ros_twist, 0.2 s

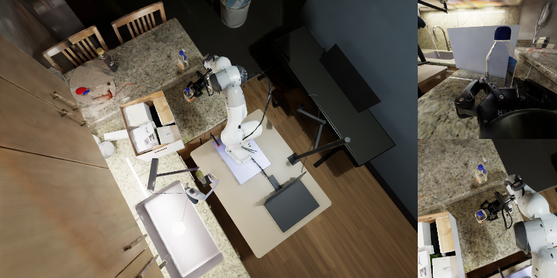R 505 91 114, -15 98 -11, 99 15 1, 55. Camera -165 346 1631, 19 -13 -97, -55 -83 0

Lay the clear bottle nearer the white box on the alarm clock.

twist: {linear: {x: -0.125, y: 0.098, z: 0.187}, angular: {x: -0.31, y: -0.11, z: 0.65}}
gripper: {position: 0.015}
